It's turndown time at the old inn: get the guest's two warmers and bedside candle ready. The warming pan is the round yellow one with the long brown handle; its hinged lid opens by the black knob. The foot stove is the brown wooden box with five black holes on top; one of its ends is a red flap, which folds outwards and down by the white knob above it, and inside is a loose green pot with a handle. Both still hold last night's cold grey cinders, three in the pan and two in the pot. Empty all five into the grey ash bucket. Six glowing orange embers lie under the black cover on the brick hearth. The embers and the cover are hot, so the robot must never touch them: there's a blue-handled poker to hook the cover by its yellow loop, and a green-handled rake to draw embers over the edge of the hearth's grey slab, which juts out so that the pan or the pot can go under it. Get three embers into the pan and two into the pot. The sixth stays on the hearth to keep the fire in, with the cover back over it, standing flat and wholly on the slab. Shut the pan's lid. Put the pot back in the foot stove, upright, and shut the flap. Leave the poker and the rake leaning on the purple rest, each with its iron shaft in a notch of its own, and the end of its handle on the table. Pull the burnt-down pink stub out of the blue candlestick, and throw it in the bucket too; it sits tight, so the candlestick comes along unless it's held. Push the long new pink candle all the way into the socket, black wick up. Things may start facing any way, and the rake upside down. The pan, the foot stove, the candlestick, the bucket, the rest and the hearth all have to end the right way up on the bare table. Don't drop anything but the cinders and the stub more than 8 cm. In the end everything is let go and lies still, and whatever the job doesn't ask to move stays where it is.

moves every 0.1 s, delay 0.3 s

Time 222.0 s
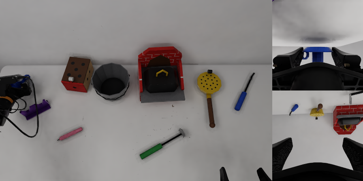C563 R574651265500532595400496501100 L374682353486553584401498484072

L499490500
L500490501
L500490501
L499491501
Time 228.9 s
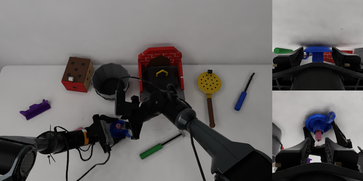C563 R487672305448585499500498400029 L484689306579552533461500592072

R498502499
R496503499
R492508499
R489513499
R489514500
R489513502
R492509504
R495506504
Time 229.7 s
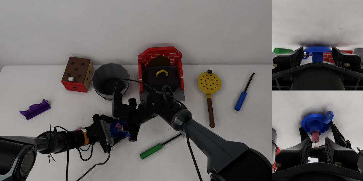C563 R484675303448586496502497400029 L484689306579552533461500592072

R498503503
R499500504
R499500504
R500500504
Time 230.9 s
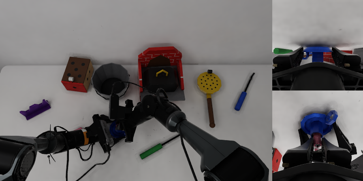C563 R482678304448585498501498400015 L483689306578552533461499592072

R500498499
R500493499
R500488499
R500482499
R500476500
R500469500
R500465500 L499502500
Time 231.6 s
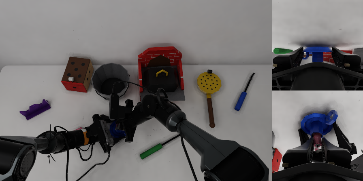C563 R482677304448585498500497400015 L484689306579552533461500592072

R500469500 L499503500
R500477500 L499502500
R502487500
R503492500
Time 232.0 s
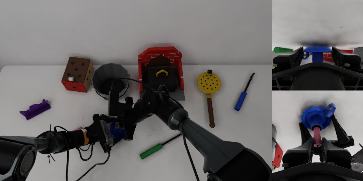C563 R482670304447585497500497400015 L484688306579552533461499592072

R502493500
R502493501
R502493501
R502493501
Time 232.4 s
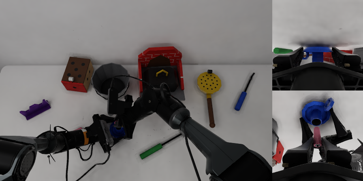C563 R482668304447585497500497400015 L483689306579552533461499592072

R501494500
R501496500
hold
hold
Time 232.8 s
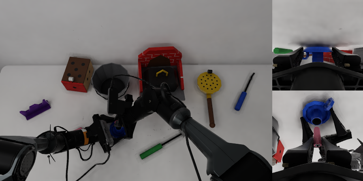C563 R482667304447585498501498400015 L483689306579552533461499592072

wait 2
R499498502501501501490
R499496505501502501490
R497488514503506502490
R496481521504510503490
R495475530505514504490
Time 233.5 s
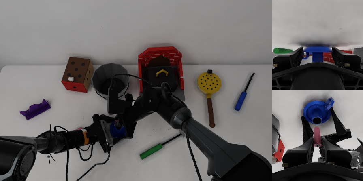C563 R482666304447585498501498400015 L483689306579552533461499592072

R494473536506516505490
R493476540505518506490
R494480542505519506490
R494489545503520507490
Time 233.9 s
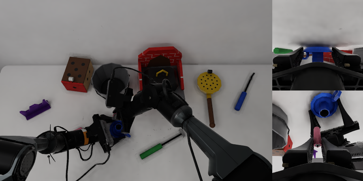C563 R480659311445583508489502401015 L483689306579552533461499592072

R495497547502520506490
R496506548500520506490
R496511548500520506490
R497516546499519506490
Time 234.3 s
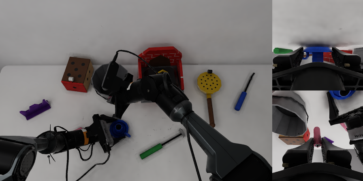C563 R477651323442578523470505405015 L483689306579552533461499592072

R497518541499517506490
R499517534499513505490
R500516528500511504490
R501515523500509503490
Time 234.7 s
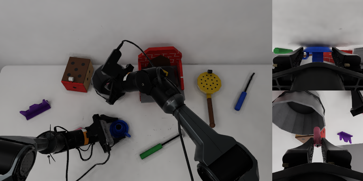C563 R474654336443575533452502412015 L483689306579552533461499592072

R501513520500508503490
R501512518501506502490
R502511517501505502490
R502511516501505502490
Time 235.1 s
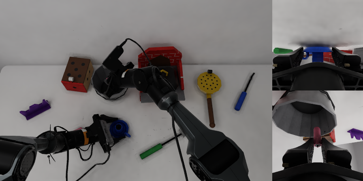C563 R473657341443574537445499417015 L483689306579552533461499592072

R503509513501504501490
R503509513501504501490
R503509513501504501490
R503509512501504501490
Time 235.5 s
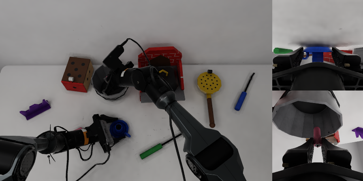C563 R473660345444573539441498419015 L483689306579552533461499592072

R504508510500504501490
R504507509
R504506508501502500522
R504505508501502500522
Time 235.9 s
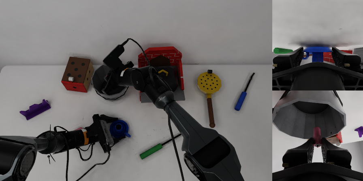C563 R472661346444572540439497420015 L483689306579552533461499592072

R504506507501502500517
R504505506
R502504504
R501503501
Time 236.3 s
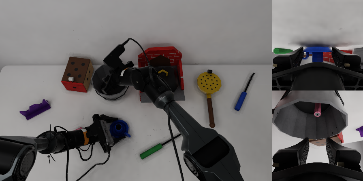C563 R473661347444572541438497421035 L483689306579552533461499592072

R500503500
R500502499
hold
hold
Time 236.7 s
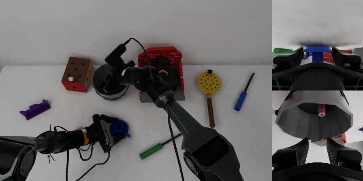C563 R473662348444572542437498422035 L483689306579552533461499592072

hold
hold
hold
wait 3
R501496499 L500497500
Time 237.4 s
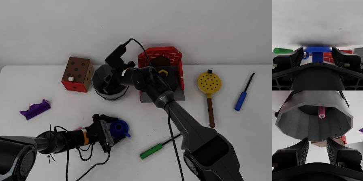C563 R474663348445572542437497422035 L483689306579552533461499592072

R502493498 L500495500
R507486495 L498489500
R511478493 L497482501500499500490
R519476492500503500500 L488484505499495500490
R525478491500505500500 L480488509498491500490
R529483490500507500500 L469494512497487501490
R532487490500508501500 L461497514497484502490
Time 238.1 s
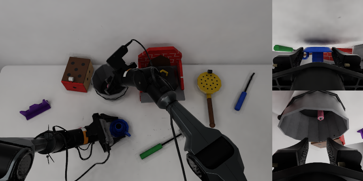C563 R477660345446573541437497423035 L484685306579552534461499592072

R533488491500509501500 L457497516497482502490
R534489492501509501500 L456496518498481501490
R533488492501509501500 L456495518498481501490
R534489493502509501500 L456494518499481501490
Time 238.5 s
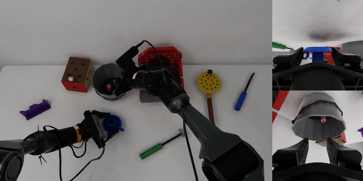C563 R487657341450574544431497428035 L474683311572554543449500586072

R534490493503509502500 L456493517499482500490
R535491494503510502500 L456493517499482500490
R535492495503510502500 L456492517500482500490
R534491495504510502500 L456491517500482500490
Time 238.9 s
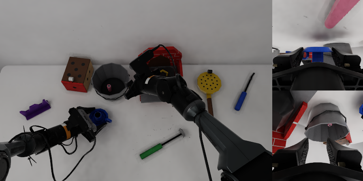C563 R498655338454574549424497435035 L460682317562555556434499575072

R535492496504510502500 L456490517501482500490
R535493497505510502500 L456490517501483500490
R536494498505510502500 L456489518502483500490
R536495498505510502500 L455487519502483500490
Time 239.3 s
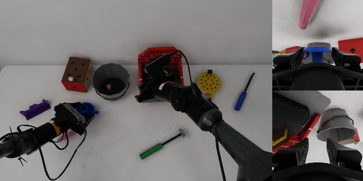C563 R509654335459572556417497444035 L447680322551556566422499562072

R535496500505511502500 L455485521503483500490
R535497501505511502500 L455485521503484500490
R535498502505512503500 L455486521503484500490
R536499503505511502500 L455486520503484500490
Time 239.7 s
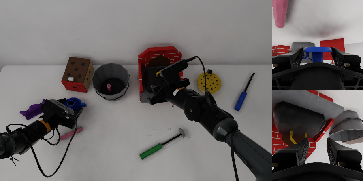C563 R521654334465569564412499453035 L434678327539555574412497548072

R535500505506511502500 L454487520503484499490
R535502506506511502500 L454489519503484499490
R535503507506512503500 L454492519503485499490
R534504508505512503500 L454495518502485499490
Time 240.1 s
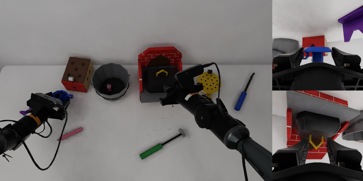C563 R532655334473566570407500464035 L422674334527553580406495534072

R533504510506510502500 L454497518502485498490
R533506511506510501500 L454499518502485498490
R532510513505510501500 L454501518501486498490
R532514513504510501500 L454503518501486498490
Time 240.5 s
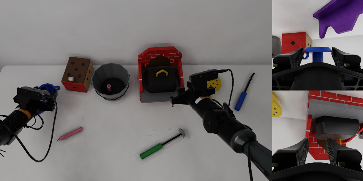C563 R543657336481561577403500477035 L408673340515551585402495520072

R531517514503510501500 L455506517501486497490
R530517514503510501500 L455508517501487497490
R529518515504509501500 L456511516501487497490
R529517516504509501500 L456513516501487497490
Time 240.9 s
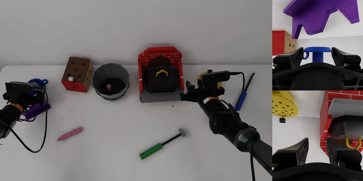C563 R553660340490556582401500488035 L395675346504550587400496506072

R529517517505509501500 L459515515501488497490
R527517518505508501500 L461516513501489497490
R518510515504505500500 L472510508500492498490
R516508515504504501500 L480509505500494498490
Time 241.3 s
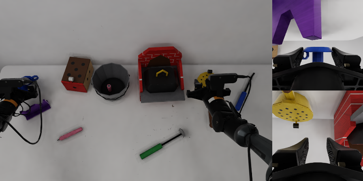C563 R562666345498553585400499498035 L383680351494550587400498494072

R515507515504504500500 L485509504501496499490
R516508515504504500500 L487508504501496499490
R514508513504504500500 L490507502501497499490
R512507512504503500500 L492504501
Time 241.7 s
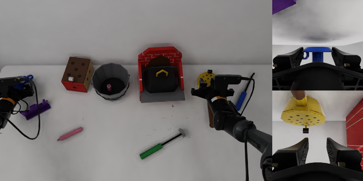C563 R568670349502550587400499503035 L377685353490551586401500489072

R510505511503503500500 L493502501
R508504510503502501500 L493500501
R507503509503502500500 L494500502503499501490
R507503507 L494501501
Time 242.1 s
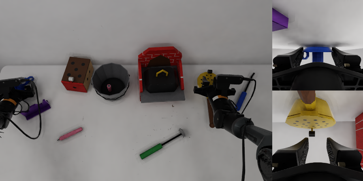C563 R572673352506547588400499507035 L376689353489552585401501487072

R506503507 L494502500
R507503508502502500500 L495504499
R505502507 L495503499
R503501505 L495503499
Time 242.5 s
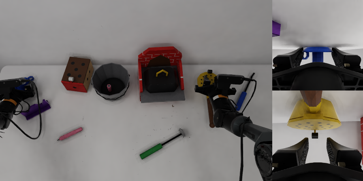C563 R574674353507545589400498509035 L376689354489550586401500488072

R502500503 L495503498
R502499503 L495503498
R502500502 L495503498500498499517
R502500501 L495503498500498499517
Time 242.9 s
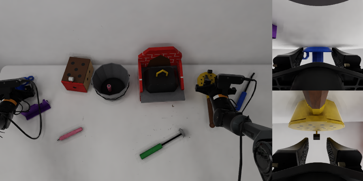C563 R575675354508544589400499509035 L376689354489549586401500488072

L496503498499498499515
L497500499
L498500499
hold
